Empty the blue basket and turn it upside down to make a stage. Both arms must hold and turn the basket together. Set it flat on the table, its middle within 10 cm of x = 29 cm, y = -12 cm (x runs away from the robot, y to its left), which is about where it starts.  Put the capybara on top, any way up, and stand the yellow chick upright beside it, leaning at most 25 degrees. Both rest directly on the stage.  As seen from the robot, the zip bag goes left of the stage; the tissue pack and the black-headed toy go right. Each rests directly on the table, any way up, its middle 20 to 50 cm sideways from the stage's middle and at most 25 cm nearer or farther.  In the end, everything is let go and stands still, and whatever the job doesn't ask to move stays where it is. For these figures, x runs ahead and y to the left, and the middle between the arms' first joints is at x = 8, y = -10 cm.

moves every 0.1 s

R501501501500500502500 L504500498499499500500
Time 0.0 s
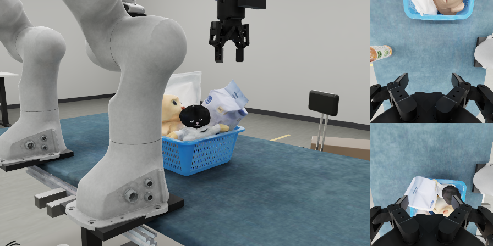C512 R531510491500600498431499428085e449425407 L444512580497600499428497431085e363424497

R502503502500501504500 L509501496499497501500
R506506504501502510495 L520502491497493502494
R509509507501504516495 L532504485495490503494
R512513509501504522492 L542506481492488504492
R514515510500504525495 L548508479490487505500
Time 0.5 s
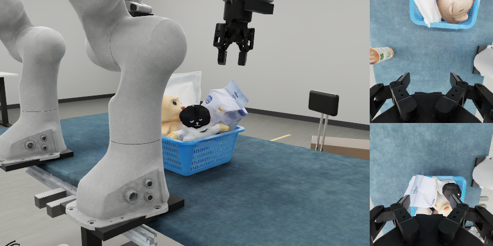C512 R533512492488599502428493431077e455422411 L451512576497600497434496425077e367422499

R516516512500504527492 L550509478489486506491
R516516513500504528495 L550509478489485507500
R517516514500504528492 L549508478489485507493
R517515515500503528495 L549507478489485507500
R517515515500503528492 L549507478488485507491
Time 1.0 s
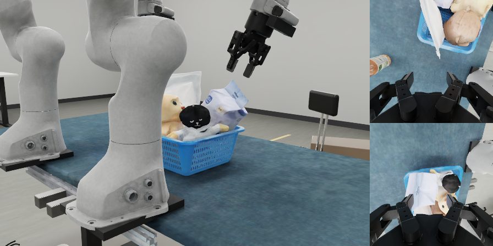C512 R538518495459591506429472436065e473417425 L468514569494599487449486415065e379418509

R518515515500503528495 L549506477488484507495
R518514514500503527492 L548507478489485507492
R517513513501502525500 L544506479490486507495
R515511511501502521500 L536506482491489506500
R514509509501501517500 L530505485492491505500
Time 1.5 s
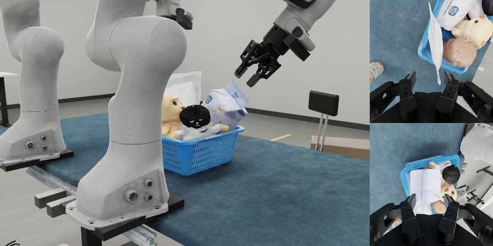C512 R542522499435576510436453440056e491419441 L483516563493597477464476410056e390417518

R511506507501501514500 L525504487492492504500
R509504505501501513500 L521503488493493504500
R508502504501500511500 L518502488494494504500
R507501503502500510500 L516502489495495504500
R506501503502500508500 L514502489495496504500
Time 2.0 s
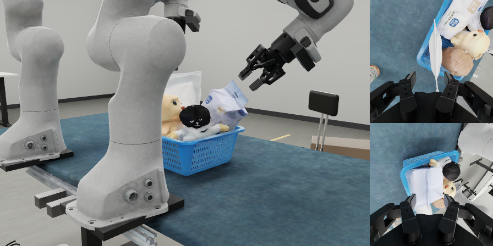C512 R545524500428568511440446441056e499422447 L490516561493596473471472408056e395417522

R505501503502500508495 L513502490495496504495
R505501502501500508495 L512502490495496503495
R505501502501500508500 L512502490495496503500
R504502502501500507500 L510502490495497503500
R504501501502500505500 L508502491496498503500
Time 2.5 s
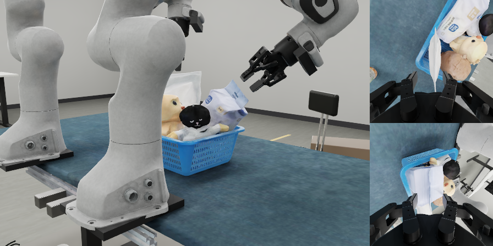C512 R546525501424564511443443441051e502423450 L493516560493595471474470408051e397417524

R503500501502500504500 L506502493496498503500
R502499500502500504500 L504502493497499503500
R501498500501500504500 L503501493497499503500
R501499500501500504500 L503501493497499502500
R501499500501499503500 L503501494497499502500
R501499500501500503500 L503501494497499502500
R501499500501500503500 L503501494497499502500
R501499500501500503500 L503501494497499502500
R501499500501500503500 L502501494497499502500
R501499500501500503500 L502502495497499502500
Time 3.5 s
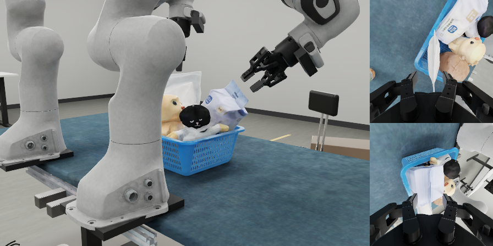C512 R546525501424564512443443441051e503424450 L493517559492595469475468408051e398417524

R501499500501499503500 L502502496
R502500500 L502501497
L501500498
L501500498
L501500498
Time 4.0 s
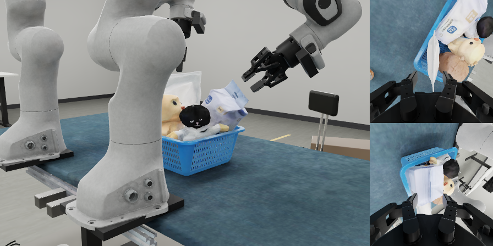C512 R546525501422562512444442441051e504424451 L494517558492595469476468409051e398417525

L501500498
L501500498
L501500498
hold
hold
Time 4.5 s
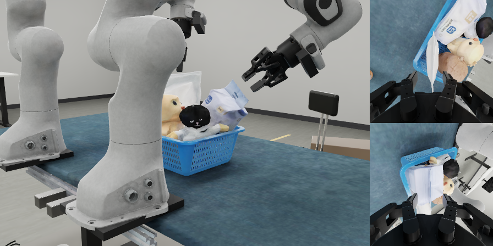C512 R546525501422562512445442440051e504424451 L494517558492594468476467409051e399417525

hold
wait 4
R497502500 L499503499
R494504500 L498506497
R487509501500501499500 L497514494500502500500
R481514502 L496522491
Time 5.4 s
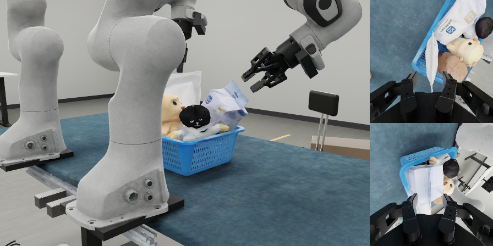C512 R546525501422561512445441440051e504424451 L494518557491594467476466409051e399418526

R475519503501500498494 L495528490500503499494
R472521504501500497494 L496532490501502498494
R474519504501500496493 L497529492501502498494
R477514503501501496500 L498524494502502497500
R482508502501501496500 L499517497502502497500
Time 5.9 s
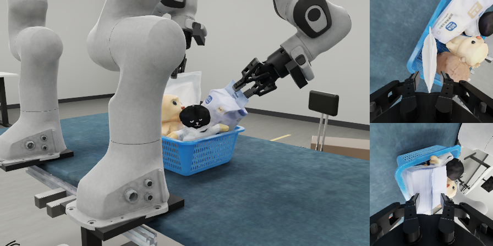C512 R539532502421560512446441440042e503424452 L493526553488593466476464410043e401418527

R486505501501501496500 L500512499502502496500
R490502500500501496460 L500509501502501496460
R491502500500500496460 L500507501502501496460
R491502500500500496461 L500506501502502497461
R491503500500500497469 L500506502502502497470
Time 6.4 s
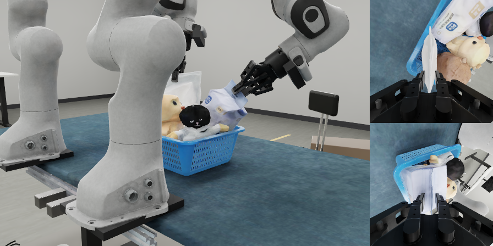C512 R538532502421560512446441440018e503424451 L493527553488593466476464410017e401418527

R491503500500500497478 L500506502502502497479
R492503500500500496487 L500506502502502497487
R492503501500500496494 L500506502502502497494
R492503501500501496495 L500506502502502497495
R493503501500501496500 L499505501502502497495
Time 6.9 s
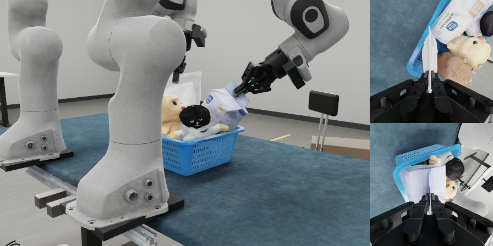C512 R538532502421560512446441440004e502424451 L493528553489593466475464410005e401418527

R493503501500501496496 L499505501502501497495
R493503501500501496496 L499505501
R493503501500501496496 L498505500
R493503501500501496496 L498504500
R494498501500500497496 L498500501
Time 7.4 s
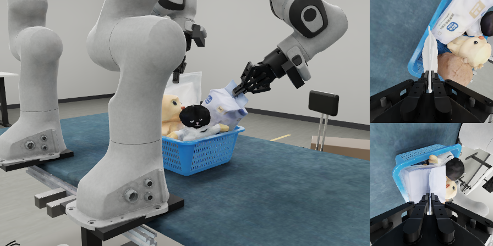C512 R537532502422561513445442440004e501423450 L493528553490594466475465410005e401418526

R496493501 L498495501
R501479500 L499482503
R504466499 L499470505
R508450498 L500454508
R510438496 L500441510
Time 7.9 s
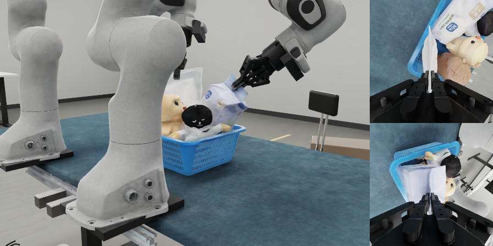C512 R537525503424563514443445439004e498421447 L494523554491594467474466410005e400418525

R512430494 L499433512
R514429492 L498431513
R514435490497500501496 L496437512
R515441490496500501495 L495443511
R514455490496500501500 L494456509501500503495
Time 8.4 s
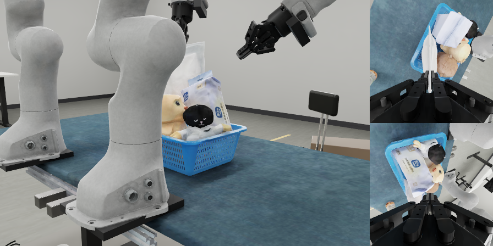C512 R540503503424563516442446438001e493419442 L496502557493594467472467410005e396417523

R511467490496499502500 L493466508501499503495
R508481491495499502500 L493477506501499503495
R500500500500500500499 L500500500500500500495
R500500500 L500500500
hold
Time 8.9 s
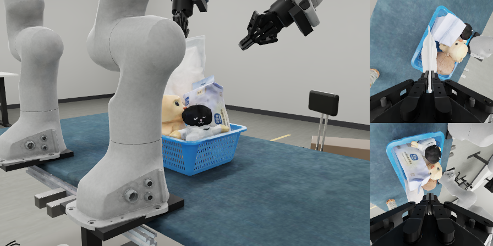C512 R541498504425564516442447438001e492419441 L496498558493594467472466410005e396417523

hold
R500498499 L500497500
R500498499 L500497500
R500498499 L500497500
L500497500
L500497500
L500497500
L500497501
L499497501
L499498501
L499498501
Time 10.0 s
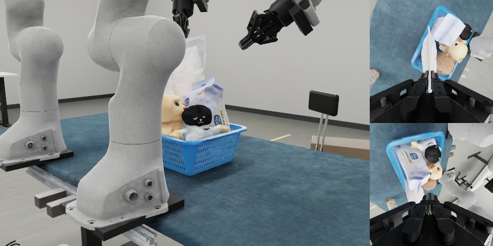C512 R541498504425564516442447438001e492419440 L496498557493594467472466410005e396417523

L499499501
L499499501
L499499501
L499499501
L499499501
L499499501
R499502502498499498499 L495499504499500500495
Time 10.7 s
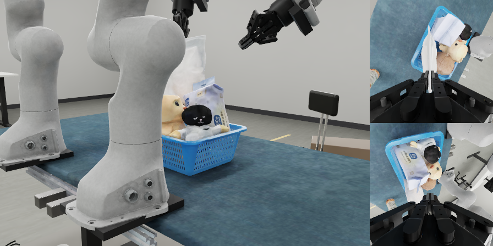C512 R541498503425564516442447438001e492419441 L496498558493594467472467410005e396417523

R497503504497499497499 L492498507498500501495
R493507509493497492514 L482498514495501502495
R489510512489496488509 L474497520493503504495
R485514516485494483516 L465495525490504505495
R482517518483493481509 L462494528489504506495
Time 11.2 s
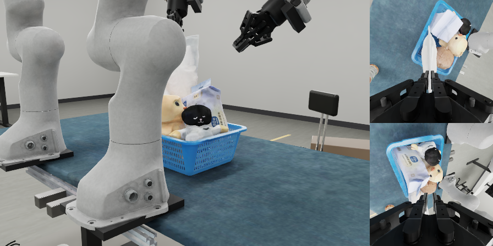C512 R538499508430571506441446440016e490418441 L489497564491592463472462412005e396417524

R480518519482492479516 L461495529488504506495
R480519518482493479509 L462496529488505507495
R481519517483493478517 L463497530488505507495
R483519516483493478510 L464498531488505508495
R484519516483493478517 L464498533488506508495
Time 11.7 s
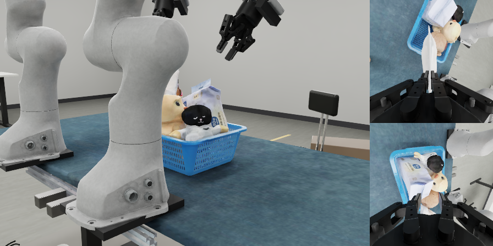C512 R529505515448584482435448445037e485418443 L475495574486586451472449419005e396417529

R484519517484493479509 L463498533488506508495
R485522518484493479513 L465503532488506508495
R486526519485493479505 L466507531488506508495
R489528518486494482505 L471516526488506508495
R491528516489495485500 L476521521489505508495
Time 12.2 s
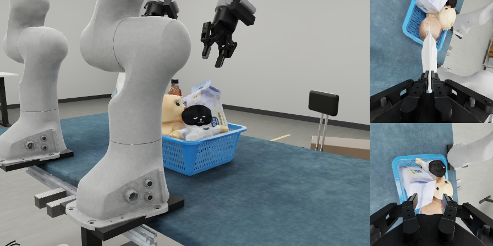C512 R520511521469587462428452449051e483418447 L463497584479579442471438427005e400419536

R495526514491496487500 L481522516491505507495
R501520511494497490500 L484520512492505507495
R504514508496498492500 L486516510493504506495
R505509507498498493500 L487512509494504505495
R506507507499498494500 L488509508495504505495
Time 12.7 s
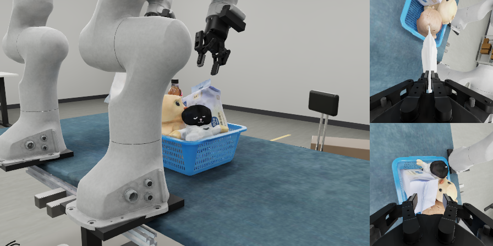C512 R518516523476586455427454450051e484419451 L459504587475574437472433432005e403421542

R505506508499498494500 L488508507495503504495
R505506508499498495500 L488507507495503504495
R504507508499499495500 L488507507495503504495
R504507508499499495500 L488508507495503505495
R505506508500499495500 L490506505496503505495
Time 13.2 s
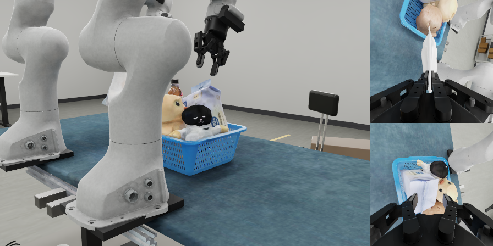C512 R517516523477586454426454451051e484419452 L458507589474572436472431433005e404422544

R505506508500498495500 L491503504496503504495
R506505508500498495500 L492501504497503504495
R506505507500498495500 L492500503497503504495
R506505507500499496500 L492499503497503504495
R505505508500499496500 L493500503497503504495
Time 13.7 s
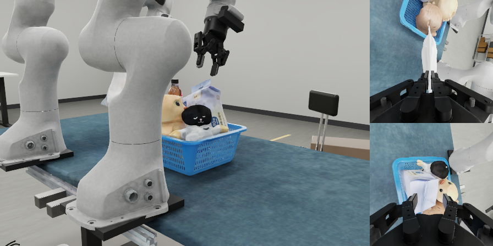C512 R517516523478586454426454450051e484419452 L457507589473572435472430434005e405422545

R505505508500499496500 L493500503497503503495
R505505508500499496500 L493500503497503503495
R505505508500499496500 L493501503497503504495
R505505508500499496500 L493501503497502504495
R505504506500499496500 L493501503497502504495
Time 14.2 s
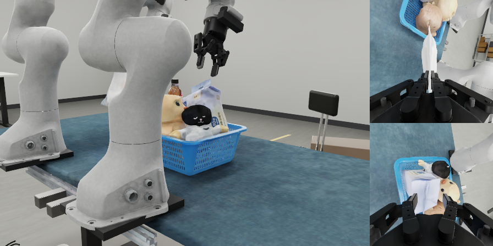C512 R518517524480586454425456450051e484420452 L457507589473571435472430434005e405422545

R504502505 L493500503497502504495
R504501503 L493500503498502504495
R504499501 L493500503498502504495
R503499501 L493500503498502504495
R503499500 L492500503497502504495
R503499500 L492500503497502504495
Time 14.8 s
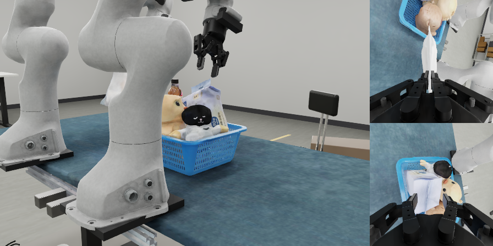C512 R518518525482587453425457450051e484420453 L457507589473571435473430434005e405422545

R503499500 L494501503498502503495
R503499500 L495501502498502503495
R503499500 L496501502498502502495
R502499500 L496500502498502502495
L496500502498502502495
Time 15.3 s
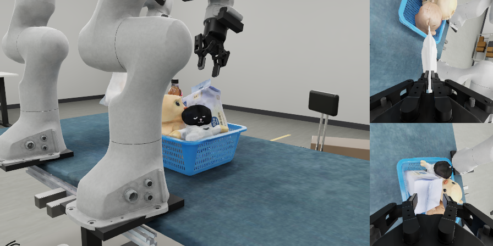C512 R519518525482587454425457450051e484420453 L457507589472571435473429435005e405422545

L496500502498502502495
L496501501498502502495
L496501501498502502495
L497501501498502502495
L497501501
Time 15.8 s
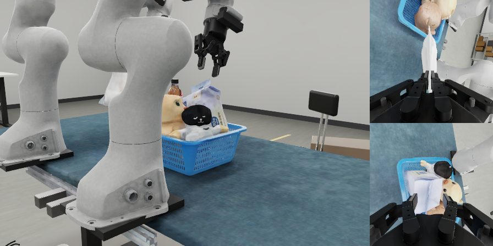C512 R519518525482587454425457450051e484420453 L456507589472570435473429435005e405423546

L497500501
L497500501
L497500501
L497500501
R499502502499501500500 L491512506497502503495
R498503504499502499500 L485524511494503504495
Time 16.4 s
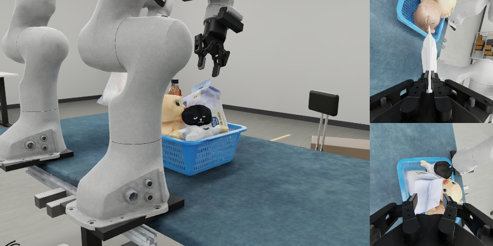C512 R519518525482587454425458450051e484420453 L455508590470569434473428437005e406423547

R495508505498503497492 L481534514491503505495
R492513506497505496492 L480540515490503505495
R491519502497505496488 L480542516489503505495
R491524498497504497495 L480541517489503505495
R492527492498502498492 L480539517490503505495
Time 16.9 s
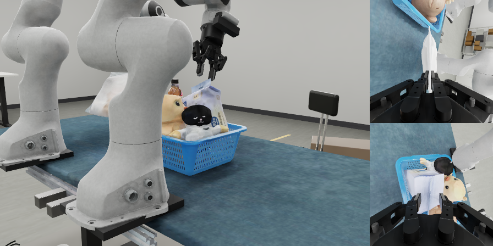C512 R517522526483586452421459455037e485421456 L446523595463559428475419446005e412429557

R492529486 L480537517490503505495
R493525485499501499495 L481536517490503505495
R493520485 L481536517489503505495
R494513488 L481537517489503505495
R495509491 L480538517489503505495
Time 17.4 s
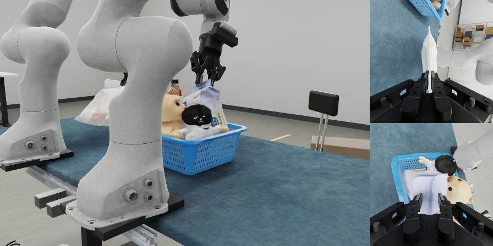C512 R516529524483586451421459455032e485421456 L438537601457547423479412457005e417439569

R496507491 L480538517489503505495
R496507491 L480538518489503505495
R496506492500501499467 L480538518490503505495
R496506492500501499467 L481538518490503505495
R496506491500501499470 L481538518490503505495
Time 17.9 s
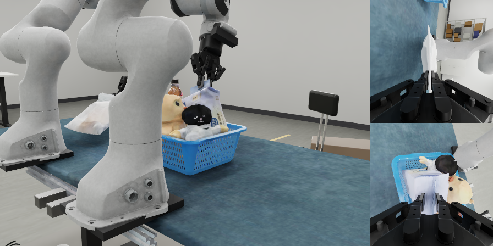C512 R516530524483586451420459456017e485421456 L430552606452535420483406469005e421453580

R495506491500500499479 L482538518489503505495
R495504491499500500488 L485538515491502504495
R495501493500500500494 L488538513492502503495
R496495494500500500495 L493531509495501502495
R496488496 L497522507496501501495
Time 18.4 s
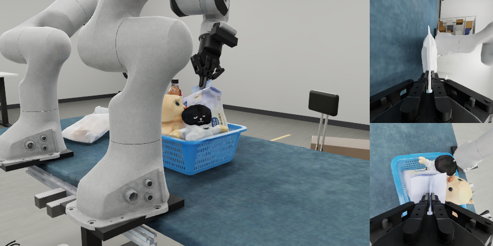C512 R516529524483586451420459456004e485421456 L424566610449525418487403478005e424468588

R496477497 L500511505
R496466498 L501505505
R496454500502500501496 L501503504
R496445501 L500502504
R496455499 L500502503
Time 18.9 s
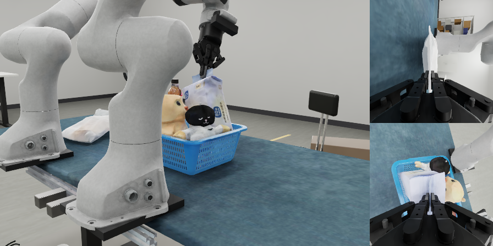C512 R516519524484586452419461456004e483420453 L424568611448524418487403480005e424472589

R495455499503500502496 L500502501
R495459499503499503496 L499502501
R495461499502499504496 L499502500
R495464499502500504496 L499502500
R495468499502500504496 L499502500
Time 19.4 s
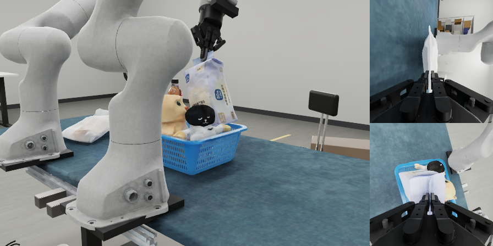C512 R516507525485588454419462455004e481419449 L425568611448524418487403480005e424472589

R495472499502500505497 L499502500
R495476498502500505497 L499502500
R495478497501500505497 L499502500
R495481496501500505497 L499502500
R495482496501500505497
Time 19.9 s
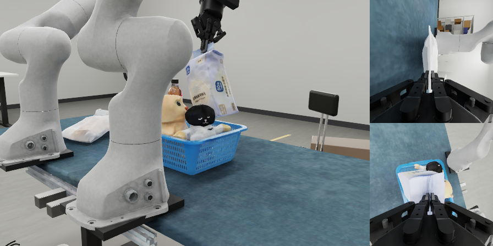C512 R516501526485588455419463454003e481418449 L424568611448524418487403480005e424472589

R495482495501500505497
R494482495501500505497
R494483495501499504497
R494486495501499504497
R494489494501500504497
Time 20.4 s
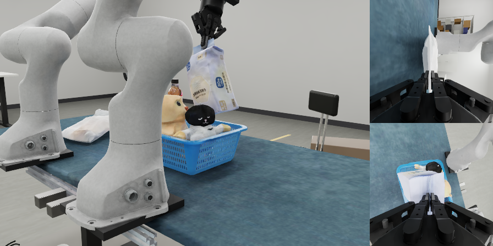C512 R517498527484588456419463454003e481418448 L424568611448524418487403480005e424472589

R494491494500500504497
R494491494500500504497
R494491494500500504497
R494491494500500504497
R494491494500500504497
R495493495501500504497
R497495497
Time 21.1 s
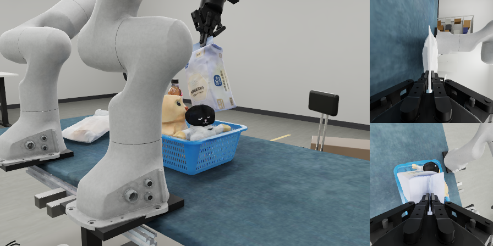C512 R516496525482588456420460454003e481418448 L424568611448524418487403480005e424472589

R498497498
R498500499
R498501500
R498501500
R498501500
R498501500
R498501500
hold
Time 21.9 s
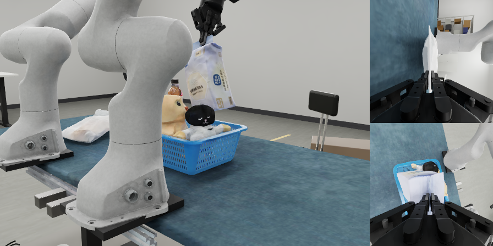C512 R515496525481588457421460454003e481418447 L424568611448524418487403480005e424472589

hold
hold
hold
R504501497 L500500500501500500529
R508501495 L500500500501500500529
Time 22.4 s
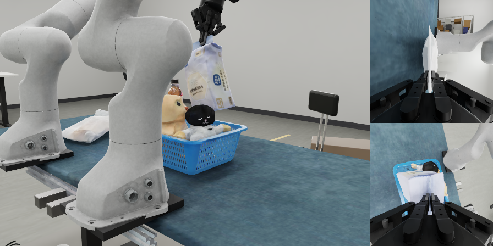C512 R516496525481588457421460454003e481418447 L424568611448524418487403480012e424472589

R518502489502500501497 L500500500501500500527
R527502483503500502497 L500500500500500500518
R535503477504500502497 L500499500500500500510
R540504474505501502497
R541504473506500501497 L502498502
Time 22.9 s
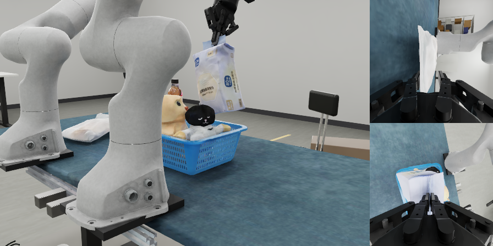C512 R526496519476588460423457453003e482418446 L424568611448524418486403480034e424472589

R541505473506500501497 L504498505
R541506474506500500497 L508495512
R541506474506500500497 L512493518
R542507475506499499497 L516489523
R543506474506499499497 L518485525
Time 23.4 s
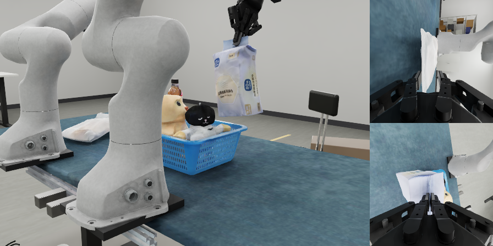C512 R541496510470589466424457452003e484418443 L428566617448527419485404478034e424474590

R543506474505499499497 L519477520498499502507
R543506475505499500497 L518469514498499501507
R542506476505499500497 L517462503498499501512
R543507479504499500497 L516457495499499500508
R535506486503499499497 L513463491500499500505
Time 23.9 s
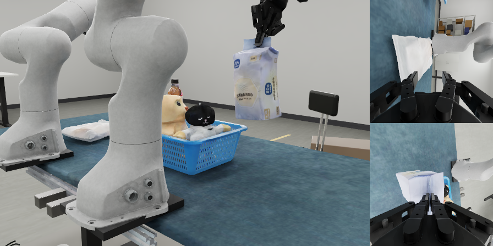C512 R554497500467590473425458449003e486418442 L433556622448527419485404478049e425475589

R537506487503499499497 L513462483504499498505
R541505487503499499497 L514462475507498497505
R546505484504499500497 L516465465511497495506
R550505481504500501497 L517469460515497493500
R552505480504500501497 L516472455517496491500
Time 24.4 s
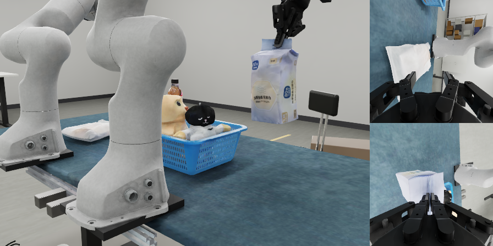C512 R566498492465591478426459447003e491419443 L439545618451540423479408467056e423460582

R551505481504500501497 L514474452518496491500
R550505483505500502497 L511475450519495490506
R549505484505500502497 L510476450519495490506
R548507484504501502497 L509477450519495490506
R547509484503501503497 L509478450519495490500
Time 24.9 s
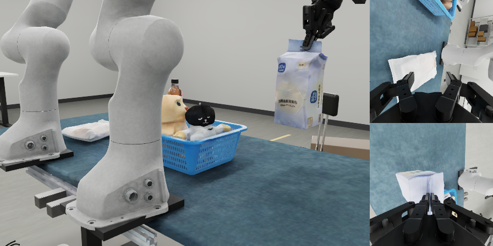C512 R582499483463591484426460445003e499421446 L446536607458563434469422446064e417437565

R543516485 L510479450519495489505
R541522486 L510480451519495489500
R539528486 L509481451519495489505
R538532487 L509481452519495488500
R539534488 L509482453519494488505
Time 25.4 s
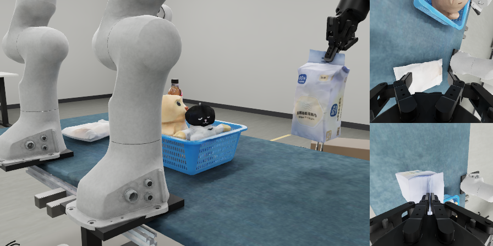C512 R594508476459590485427458445003e509426449 L453528596469582451461442428070e405422544

R540535487 L509482453519494488500
R541535487 L509482454519494488506
R541534486 L509483454519495488500
R541535486 L509483455519495487505
R539534487 L508485457518495487500
